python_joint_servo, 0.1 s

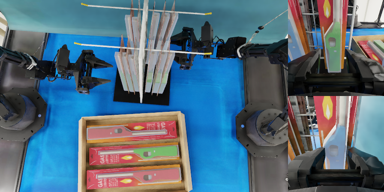R joints -54 23 38 124 73 -155, 260 -72 149, 3 100 -1, 100 -3 -2, 36. L joints 47 12 63 -131 80 168, 143 121 156, -1 -100 1, -100 1 1, 50. Camera -141 -16 916, 27 1 -96, 6 -100 1
right.servo_j([-0.947, 0.404, 0.670, 2.160, 1.269, -2.711])
right.gripper.move(0.036)
left.servo_j([0.818, 0.207, 1.102, -2.289, 1.401, 2.933])
left.gripper.move(0.050)

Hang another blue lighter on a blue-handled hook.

right.servo_j([-0.938, 0.410, 0.662, 2.159, 1.262, -2.715])
right.gripper.move(0.000)
